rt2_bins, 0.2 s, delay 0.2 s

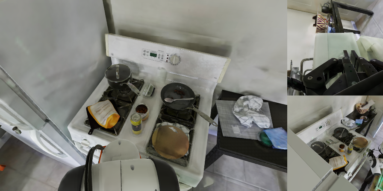R 324 -108 -53, 48 -85 -22, -25 11 -96, 12. Camera 152 -8 816, 59 18 -79, 29 -96 0

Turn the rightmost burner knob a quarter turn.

0 128 128 128 128 128 128 245
